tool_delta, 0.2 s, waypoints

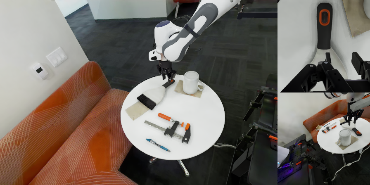R 55 618 662, -1 100 -2, 64 -1 -77, 43. Camera 718, -15 72 68, 98 20 0

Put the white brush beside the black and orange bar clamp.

R511483502501501502501
